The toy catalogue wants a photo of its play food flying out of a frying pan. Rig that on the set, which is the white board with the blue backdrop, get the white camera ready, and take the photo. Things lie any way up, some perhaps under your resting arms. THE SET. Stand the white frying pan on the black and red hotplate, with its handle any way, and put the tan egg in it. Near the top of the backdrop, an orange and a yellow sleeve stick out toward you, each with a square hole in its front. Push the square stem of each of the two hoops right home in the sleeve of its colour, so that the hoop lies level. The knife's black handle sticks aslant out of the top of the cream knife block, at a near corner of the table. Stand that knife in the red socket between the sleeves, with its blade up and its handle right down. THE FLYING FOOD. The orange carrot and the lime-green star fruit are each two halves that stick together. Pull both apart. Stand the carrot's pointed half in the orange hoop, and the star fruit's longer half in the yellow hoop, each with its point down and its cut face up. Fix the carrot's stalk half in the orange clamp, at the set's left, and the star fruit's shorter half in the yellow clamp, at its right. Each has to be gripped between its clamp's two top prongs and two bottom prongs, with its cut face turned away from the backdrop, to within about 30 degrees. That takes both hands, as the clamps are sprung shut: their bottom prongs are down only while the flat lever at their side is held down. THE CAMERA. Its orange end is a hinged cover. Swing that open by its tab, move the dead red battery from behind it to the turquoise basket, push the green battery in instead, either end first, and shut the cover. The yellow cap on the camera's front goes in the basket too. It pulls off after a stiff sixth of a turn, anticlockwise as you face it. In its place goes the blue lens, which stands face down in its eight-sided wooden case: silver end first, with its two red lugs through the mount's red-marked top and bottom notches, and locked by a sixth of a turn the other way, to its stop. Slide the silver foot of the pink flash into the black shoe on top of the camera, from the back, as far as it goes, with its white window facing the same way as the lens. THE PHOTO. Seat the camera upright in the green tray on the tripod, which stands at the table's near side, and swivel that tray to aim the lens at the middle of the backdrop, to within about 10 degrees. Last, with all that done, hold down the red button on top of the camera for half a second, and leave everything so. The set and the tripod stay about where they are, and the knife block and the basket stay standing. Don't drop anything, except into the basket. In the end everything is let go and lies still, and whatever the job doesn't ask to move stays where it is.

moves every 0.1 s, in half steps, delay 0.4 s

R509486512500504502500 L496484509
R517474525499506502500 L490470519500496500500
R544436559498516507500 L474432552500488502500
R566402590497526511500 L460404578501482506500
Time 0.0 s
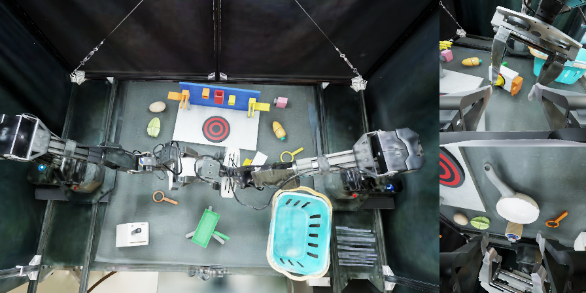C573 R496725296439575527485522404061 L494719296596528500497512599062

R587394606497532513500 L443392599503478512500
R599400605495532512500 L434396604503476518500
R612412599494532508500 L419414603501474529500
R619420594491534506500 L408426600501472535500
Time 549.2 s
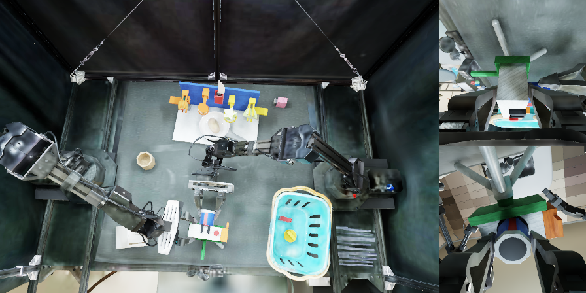C573 R494731257486499401596475487041 L485731247557582491484500401040

R502504485491496455490 L495542522503492512490
R502504485491496455490 L493540522505492511490
R501502487491498457490 L493536522505492511490
R502502485491498455490 L493534522505492511490
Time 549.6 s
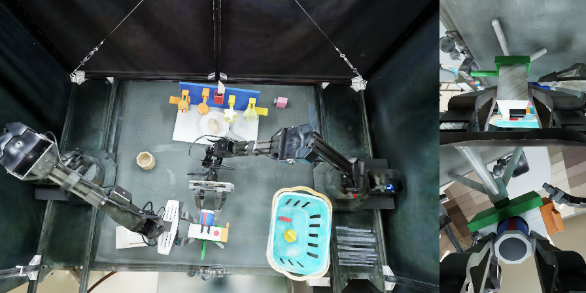C573 R494731257486499401590457488041 L485731247557582491484500401040

R502502485491498455490 L495536522505492511490
R503504487491498455490 L493538522505492511490
R503502489493498456490 L495538520505494511490
R503502489493498454490 L495540522505494511490
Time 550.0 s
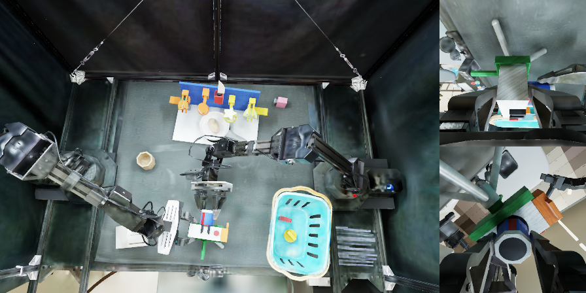C573 R494731257486499401575434490041 L485731247557582491484500401040

R504502491493498463490 L495540522504492509490
R504502491495496472490 L495540522504492509490
R504502491496496476490 L495542522505494511490
R504502491497498478490 L493544522505494511490
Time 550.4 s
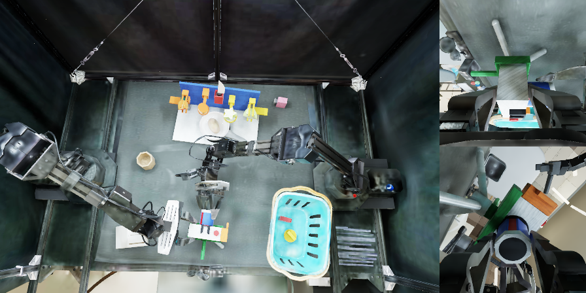C573 R494731257485499401553416493041 L485731247557582491484500401040

R503504489497498478490 L495546522503492512490
R501502489497498478490 L496544524505492511490
R500500500500500500490 L495544522503492512490
R500500500500500500490 L494540524505494511490
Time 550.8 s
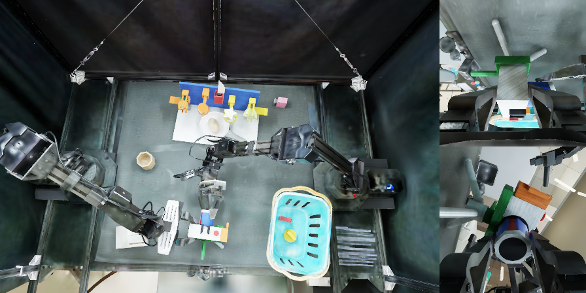C573 R494731257484499401539408495041 L485731247557582491484500401040

L494536524505494511490
L495538522503492512490
R501500504 L499532519502494510490
R501500506 L502528516502494508490
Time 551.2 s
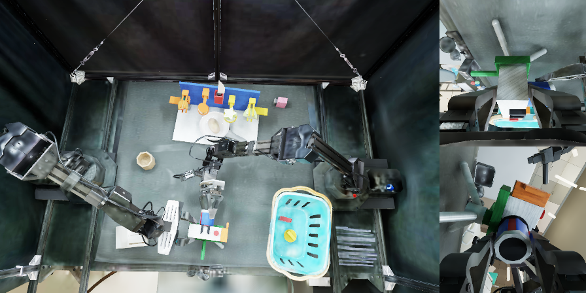C573 R494731257484499401536407496042 L485731247557582491484500401040

R500500508 L505524511501496506490
R502500514 L504524517501494506490
R501500518 L506524523501494506490
R502500522 L504524526501494506490
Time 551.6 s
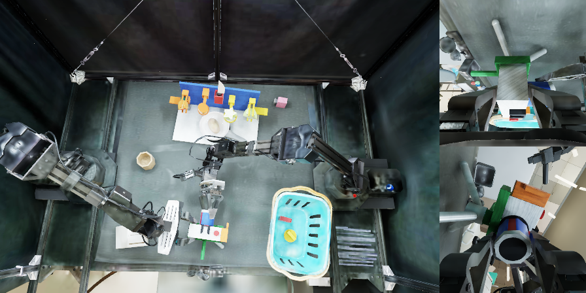C573 R494731257484499401536407496042 L485731247557582491484500401040

R501500527 L504526530502494508490
R500500525 L506524532501494506490
R500500523 L503526528501492506490
R499500521 L503524526501492506490
R497500521 L501526527501492506490
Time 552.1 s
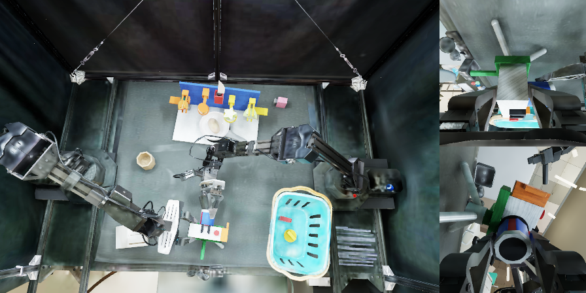C573 R494731257484499401536407496042 L485731248557582491483500401040

R499500519 L501526527501492506490
R499500519 L501526527502492508490
R499500519 L501526527502492508490
R497500519 L500526525502492508490
R498500517 L502526524502492508490
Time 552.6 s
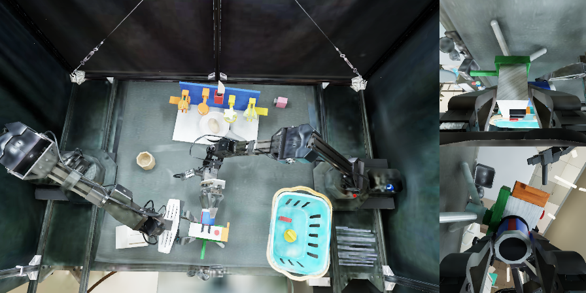C573 R494731257485499401535407496042 L485731248557582490483500401040

R498502517 L500526525502492508490
R498500517 L500524525502492508490
R498502517 L500524525502492508490
R498500517 L502524524501492506490
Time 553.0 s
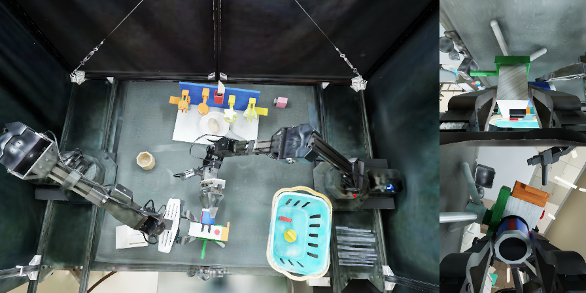C573 R494731258485499401535407496042 L485731248557582490483500401040

R498502517 L500528525502492508490
R498500517 L500524523501492506490
R498500517 L500524525501492506490
R498502517 L500526523502492508490
R498502515 L502526522502492508490
R498502517 L500526523502492508490
R496502517 L500524523501492506490
R496502517 L500526523502492508490
R498500515 L502526522502492508490
R497502513 L500526523502492508490
R497500513 L500526523502494508490
R497502513 L499526521502494508490
R497500513 L502524522501492506490
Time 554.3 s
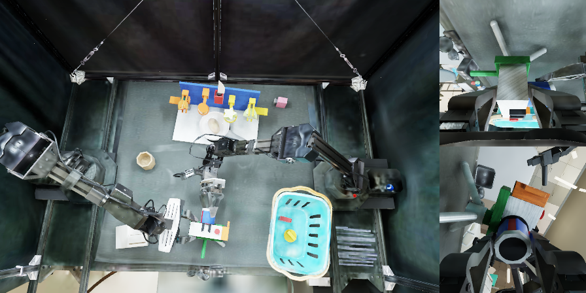C573 R495731258485499401535406496042 L485731249557582491483500401040

R497502513 L499526521503492505490
R497500513500502506520 L500526523504494507490
R495502514501502512520 L499526521502494508490
R495502514501502512517 L499526519502494508490
R495504512500504506500 L499526519502494508490
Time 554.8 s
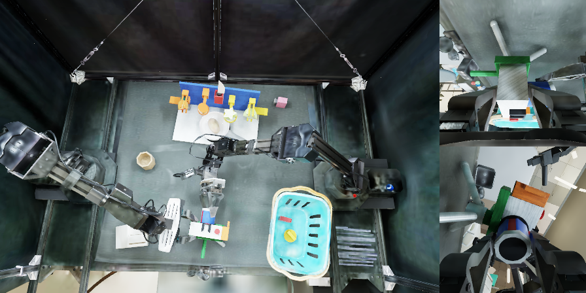C573 R495730258485499401535406496042 L486731249557582491484500401040

R496502516 L499526519502494508490
R495502520 L499526519502494508490
R500504539500502498500 L499526521502492508490
R504504563499504496500 L499524519501492506490
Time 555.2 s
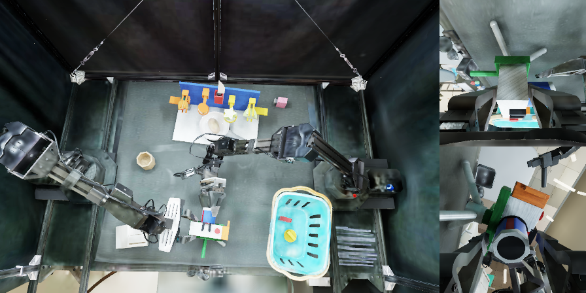C573 R495730258486499401539408496060 L486731249557582491484500401040

R507502575501504496500 L499526521504494507490
R511500576501504496500 L499526519504494507490
R545458546510510506500 L499526519501494506490
R581420519518516514500 L499526519502494508490
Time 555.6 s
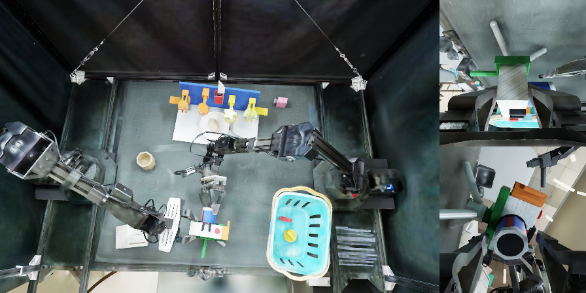C573 R496730262486499401537407496060 L486731249557582491484500401040

R615408512529522526500 L499526519504494507490
R633426520537530530500 L499526519502494508490
R642470540547538529500 L499526519502494508490
R644506554553546530500 L499524521501494506490
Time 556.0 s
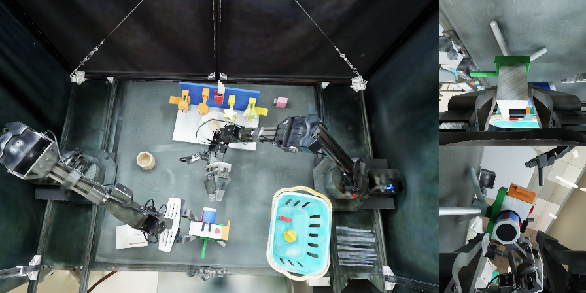C573 R503724271482503402538408490060 L486731249557582491484500401040

R622546582560550526500 L499526521502492508490
R603570604563554521500 L499526521502492508490
R574580628559552512500 L499526521504494507490
R556580640553548505500 L499526521502494508490
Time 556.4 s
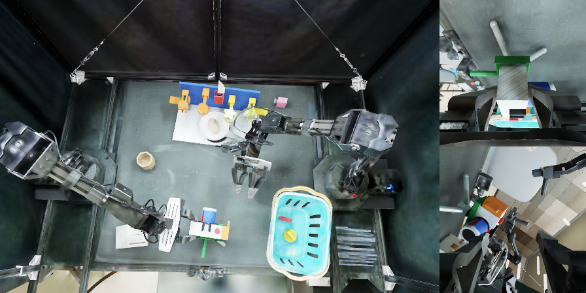C573 R528714275461523411551425458060 L486731249557582491483500401040

R547572651545544497500 L499526521504494507490
R544566656540542494500 L499526521502492508490
R546558657535538493500 L499526519502492508490
R552556654531536490500 L499526519502494508490
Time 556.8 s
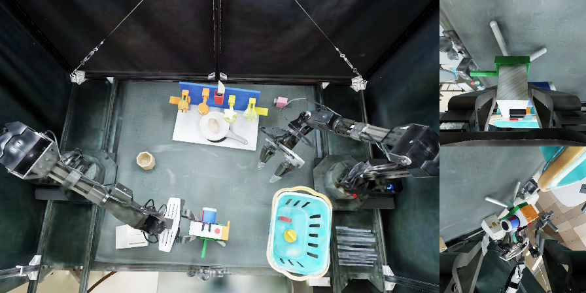C573 R542724296433545441540455420060 L486731249557582490483500401040

R558552654526532489500 L499526519502494508490
R564550655524532488500 L499526519502492508490
R570546645520528489500 L499524519501492506490
R572544630517526487500 L499524519501494506490
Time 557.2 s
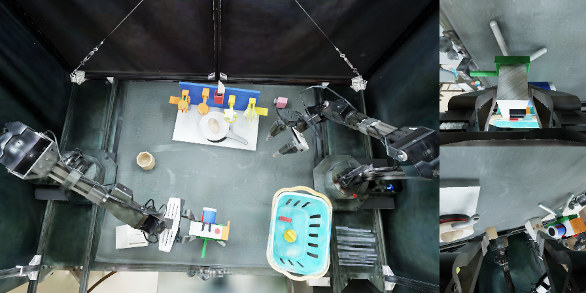C573 R550733322424558470520477405060 L486731249557582490483500401040

R570542612514522488500 L497526521504492507490
R565540601510520491500 L499526519504494507490
R558536582506516492500 L499526519501494506490
R554534573504514493500 L499526519502494508490
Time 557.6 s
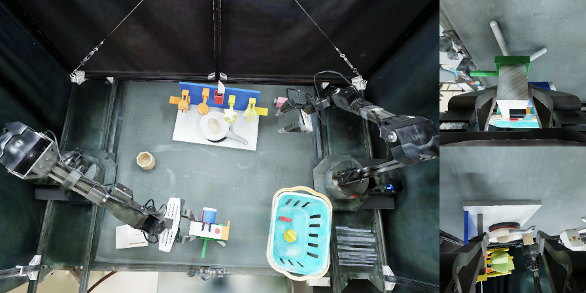C573 R561739347425566492502491400060 L486731249557582490483500401040

R543530557503512495500 L499526519502494508490
R537526548503510495500 L499526519502494508490
R527522534501508498500 L499524519501494506490
R521520526500506498500 L499526521502494508490
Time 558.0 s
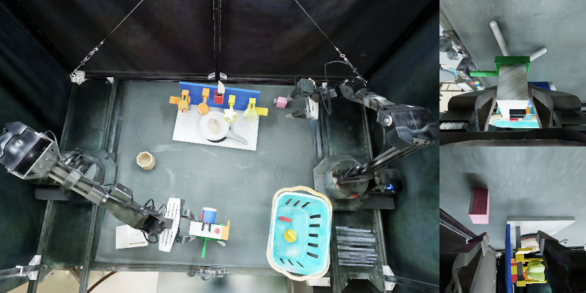C573 R571743362428569504493498400060 L486731249557582491484500401040

R514516515 L499526519502494508490
R509514510 L499524519501494506490
R508514506 L499524519501492506490
R508514506 L499526521502492508490
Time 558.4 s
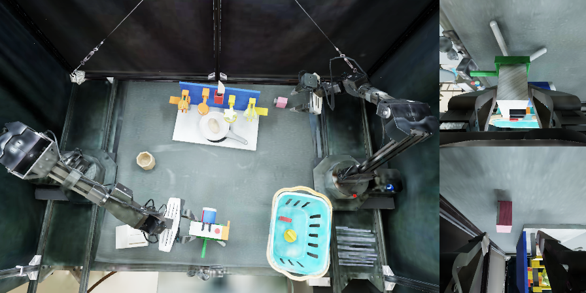C573 R575745368430570508489501401060 L486731249557582491483500401040

R507514504 L499526519502494508490
R508512506 L499524519501494506490
R508512506 L499526519502494508490
R508514506 L499526519502494508490
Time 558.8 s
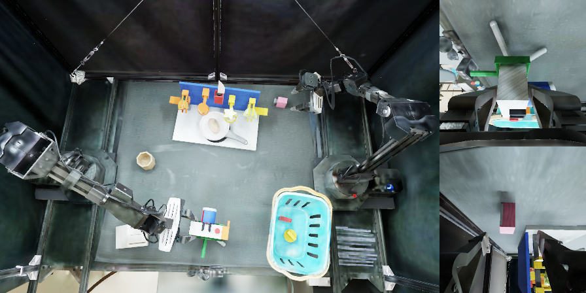C573 R575745368430571509489501401060 L486731249557582491483500401040

R507514504 L499526519502492508490
R505510505 L499524519501492506490
R505508505 L499524519501494506490
R505508505 L499526519504494507490
R505508503 L499526519504494507490
R505508503 L499526519502494508490
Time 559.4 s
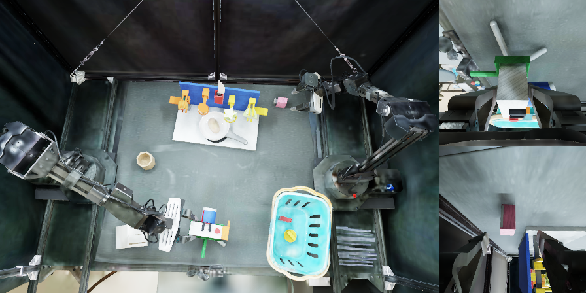C573 R576746368430571509489501401060 L486731249557582491483500401040

R503508505 L499524519501494506490
R503508503 L499524519501494506490
R503508503 L499526519502494508490
R505508503 L499526519502494508490
R505508503 L499526519502494508490
R505508503 L499524519501492506490
R503508503 L499524519501492506490
R505508503 L499526519502494508490
R503508503 L499526519502494508490
R503508503 L499526519502494508490
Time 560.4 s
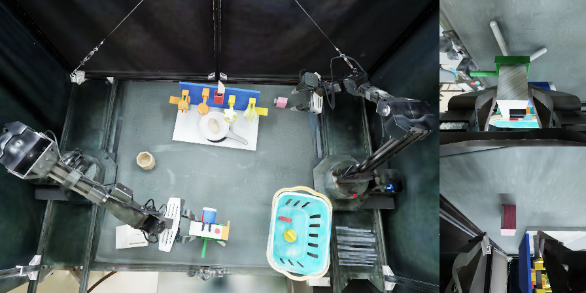C573 R576746368430571509489501401060 L486731249557582490483500401040

R505508503 L499526519502492508490
R501514504 L499526519502492508490
R499518504 L499526519502494508490
R491526506 L499526519504494507490
